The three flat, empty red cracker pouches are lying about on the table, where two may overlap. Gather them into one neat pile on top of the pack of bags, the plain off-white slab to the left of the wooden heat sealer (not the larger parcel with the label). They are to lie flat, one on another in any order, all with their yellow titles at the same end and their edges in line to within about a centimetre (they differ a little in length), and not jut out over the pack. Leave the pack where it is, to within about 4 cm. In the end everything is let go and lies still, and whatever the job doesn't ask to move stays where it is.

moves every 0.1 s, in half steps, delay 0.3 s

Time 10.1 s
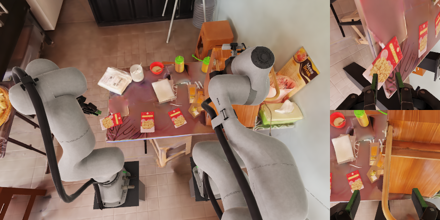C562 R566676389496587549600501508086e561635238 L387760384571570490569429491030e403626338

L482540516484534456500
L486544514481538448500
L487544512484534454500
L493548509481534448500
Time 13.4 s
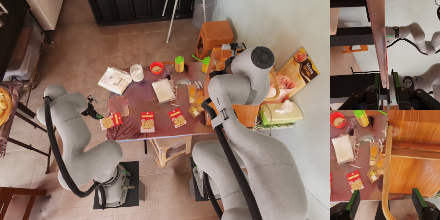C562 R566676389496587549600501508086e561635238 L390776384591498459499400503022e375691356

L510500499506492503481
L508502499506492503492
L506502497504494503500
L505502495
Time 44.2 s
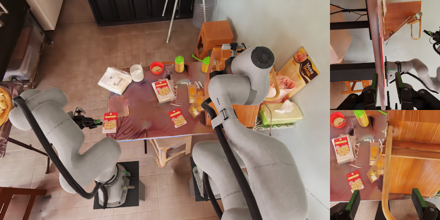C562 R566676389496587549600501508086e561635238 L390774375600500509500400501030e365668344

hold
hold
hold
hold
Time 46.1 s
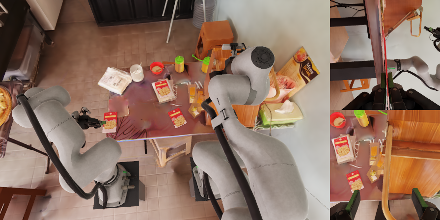C562 R566676389496587549600501508086e561635238 L397775375600499505499400500002e368667346

L518442514500498514498
L538422527499496520498
L577412551495494527498
L610408569494492531498
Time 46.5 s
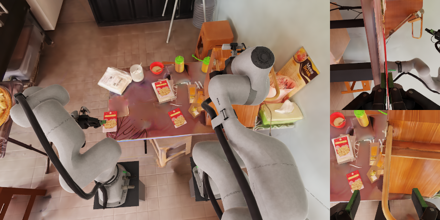C562 R566676389496587549600501508086e561635238 L398773375600501507501400500002e369663345

L635422581492490529498
L648434586491490525498
L652448585491488521498
L648458588490488519498
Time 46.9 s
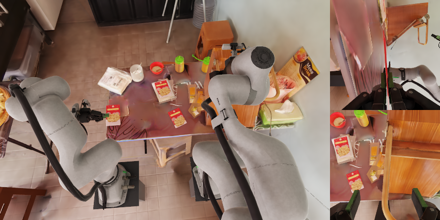C562 R566676389496587549600501508086e561635238 L407762384598512512513401499002e379647344

L643466591490486517498
L639468593492486515498
L638480599492488513498
L638490601493488511498
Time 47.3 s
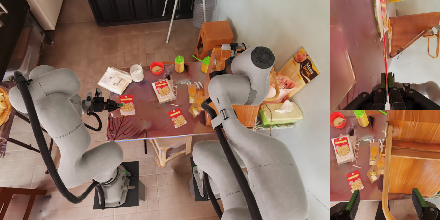C562 R566676389496587549600501508086e561635238 L430755398595524517524403503002e395632342

L637504607493490507498
L639514611495490505498
L636520618494490503498
L635524624496490501498
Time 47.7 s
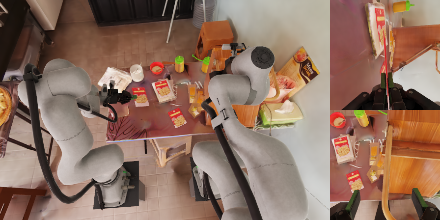C562 R566676389496587549600501508086e561635238 L451753411592532523531405506002e407627341

L619530612496492499498
L603534598496494499498
L579538579496496497498
L562540563497498494498e505560556
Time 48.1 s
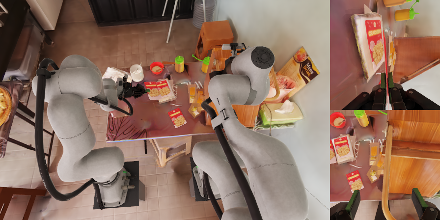C562 R566676389496587549600501508086e561635238 L471754424589537528535407509002e416628345

L541530549497498494498e498550545
L525522541497498492498
L515510538499498492498
L511504535499498492498
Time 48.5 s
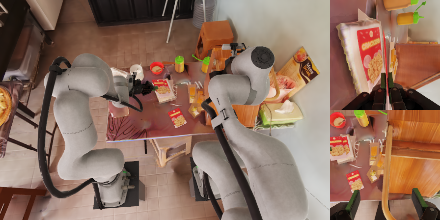C562 R566676389496587549600501508086e561635238 L482758431588539528537408511002e420632350

L510500533499498492498
L510500531499498492498
L510500527499498494498
L507502519
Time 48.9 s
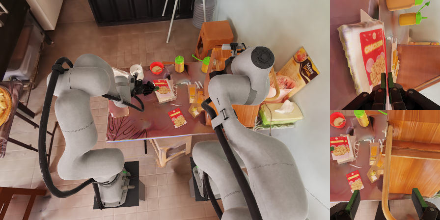C562 R566676389496587549600501508086e561635238 L484760432588538528537408511002e420635352

L505502509
hold
L502496498
L499494496
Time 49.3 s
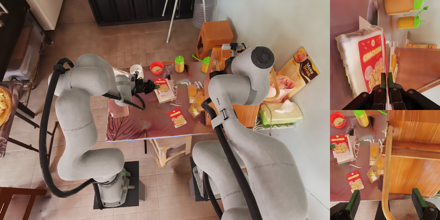C562 R566676389496587549600501508086e561635238 L485760436588537529535407512002e419637353

L499494496
L499494496
L499494496
L499494496
L499494496
L499494496
L499494496
L497496494
L497498494
L497500494
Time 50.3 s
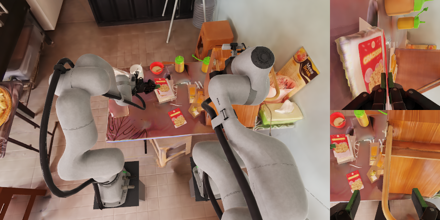C562 R566676389496587549600501508086e561635238 L485761436589536529534407512002e419638354

L498500496
hold
hold
hold
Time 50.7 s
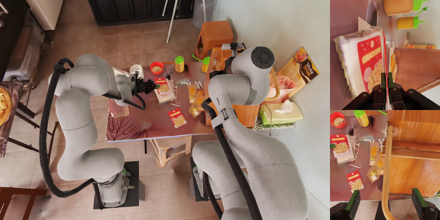C562 R566676389496587549600501508086e561635238 L485760436589536529534407512002e419637354

hold
L502510498500502500498
L503518494500504500498
L503522494
L503526496
L504524498500504500514
L504522499502504500511
L504520501502504500509
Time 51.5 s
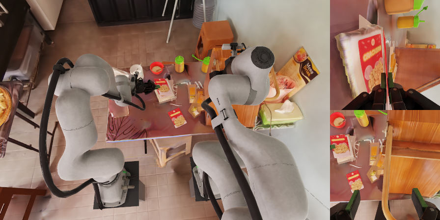C562 R566676389496587549600501508086e561635238 L485761435589536529534407512002e419637354

L504518503
L502516504
L502516504
L503514506
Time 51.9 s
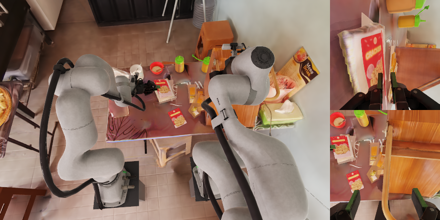C562 R566676389496587549600501508086e561635238 L485761434589536529533407513013e419638354

L503512506
L503508506
L502504504
L502494502
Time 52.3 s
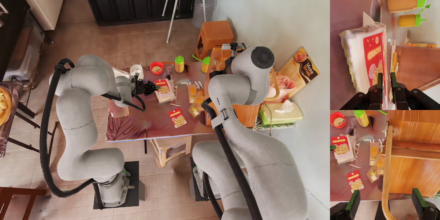C562 R566676389496587549600501508086e561635238 L485763434589536528533407512013e418639355

L504486499
L502490498499500504500
L499496496497500506500
L497500494497500508500
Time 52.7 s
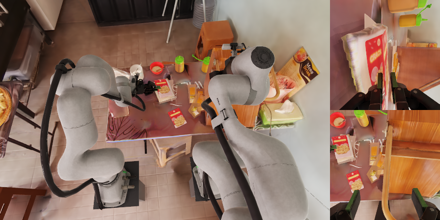C562 R566676389496587549600501508086e561635238 L485764435589535528533406511013e418640356

L493506495495498511500
L491508495495498511500
L491510495495498511500
L494506497495498511500
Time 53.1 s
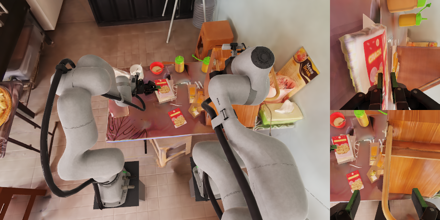C562 R566676389496587549600501508086e561635238 L486764435589536527534407511013e419640356

L496504497495498509500
L498502496495498507500
L498500498495498507500
L496500499495496507500
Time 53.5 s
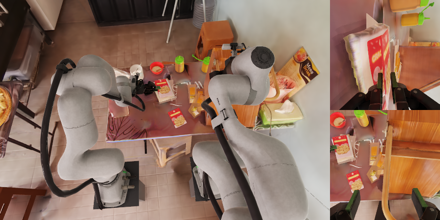C562 R566676389496587549600501508086e561635238 L485765435589537527536407511013e419640356

L496500499495496507500
L498498498495496505500
L498494498
L498494496
L498496496
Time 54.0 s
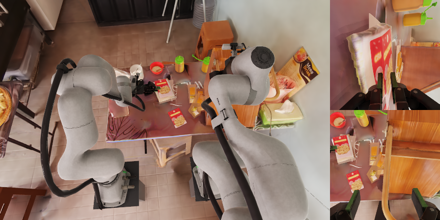C562 R566676389496587549600501508086e561635238 L485766435588539527538408512013e419640356

L497498494
L499500494
L499500496
hold
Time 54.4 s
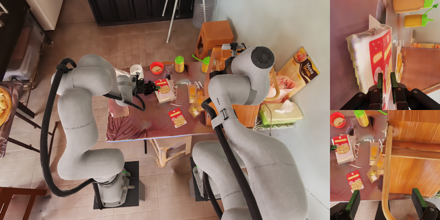C562 R566676389496587549600501508086e561635238 L485765435587541527539409513013e420639355

hold
hold
hold
L490498499
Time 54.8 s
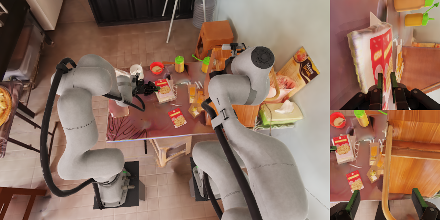C562 R566676389496587549600501508086e561635238 L485765434587541527539409514013e420638355

L479500497
L469498492
L462498487
L460490483
L461484481504504498500
L459462477504506498500
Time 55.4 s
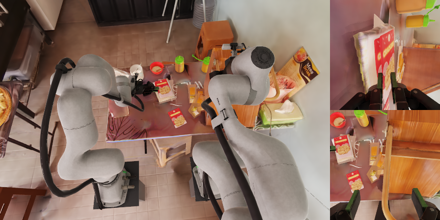C562 R566676389496587549600501508086e561635238 L482766434586542528539409515013e419638354

L454444474503508496500
L479450464502510504487
L505462457498514512487
L552478431492520533490
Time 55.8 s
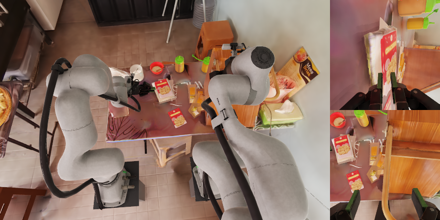C562 R566676389496587549600501508086e561635238 L475764433586543529540409515013e418636352

L584490413489528552500
L615494390487532568500
L630490378486536578500
L631496374489528572500
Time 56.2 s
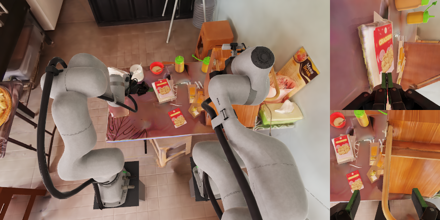C562 R566676389496587549600501508086e561635238 L475760428583550524548413513000e420629346

L625504377492520564500
L620522380496512551500
L616536382497506543500
L611542393497504537500
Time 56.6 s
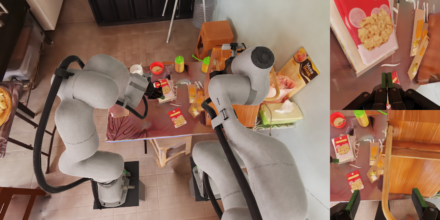C562 R566676389496587549600501508086e561635238 L496760411562578507577437509000e435622336

L608542401498502534500
L584546431499502526500
L559552456500500518500
L530560482499500510500
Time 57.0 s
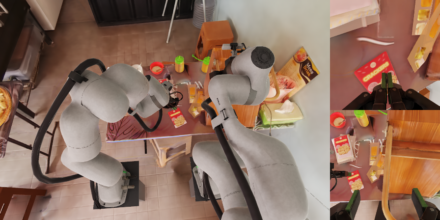C562 R566676389496587549600501508086e561635238 L514763392543590503590456507000e447620328

L510566503499500506500
L506552513
L510538515
L516524516
